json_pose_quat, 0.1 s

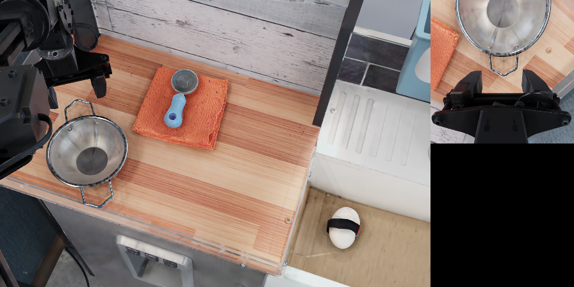R 305 154 55, 4 3 -100, -57 82 0, 48. Camera 16 -131 608, 44 16 -88, 34 -94 0
{"arm": {"position": [0.305, 0.154, 0.055], "rotation": [0.023, -0.300, 0.954, 0.007], "gripper": 0.048}}

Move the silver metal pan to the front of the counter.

{"arm": {"position": [0.302, 0.154, 0.055], "rotation": [0.011, -0.304, 0.953, 0.004], "gripper": 0.049}}
